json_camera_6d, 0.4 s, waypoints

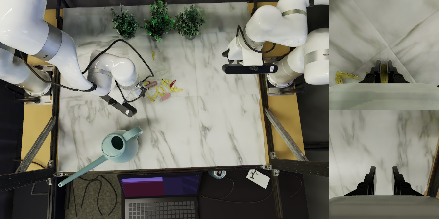R 281 -199 890, 0 17 98, 100 -3 0, 25. L -131 -77 978, -1 17 99, -82 -57 9, 11. Camera 967, 0 -17 -98
{"right": {"position": [0.281, -0.199, 0.890], "rotation": [-0.032, -0.984, 0.173, 0.999, -0.032, 0.004], "gripper": 0.025}, "left": {"position": [-0.131, -0.077, 0.978], "rotation": [-0.574, 0.806, -0.144, -0.819, -0.567, 0.094], "gripper": 0.011}}

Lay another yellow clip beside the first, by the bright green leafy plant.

{"right": {"position": [0.281, -0.199, 0.890], "rotation": [-0.033, -0.984, 0.172, 0.999, -0.033, 0.004], "gripper": 0.024}, "left": {"position": [-0.116, -0.128, 0.951], "rotation": [-0.427, 0.890, -0.160, -0.904, -0.421, 0.075], "gripper": 0.000}}
